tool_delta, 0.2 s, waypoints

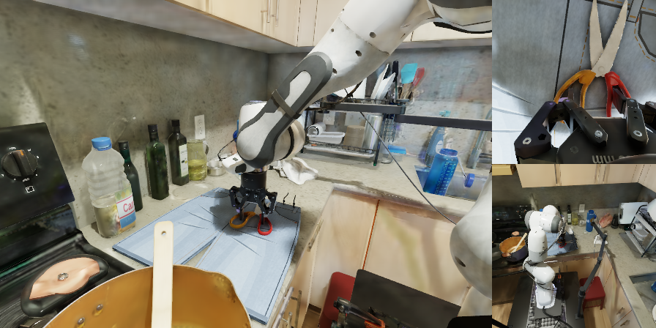R 24 406 623, -1 100 0, 96 1 -29, 62. Camera 432, 0 34 94, 100 -1 0

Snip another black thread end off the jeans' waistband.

R506496500499500498501
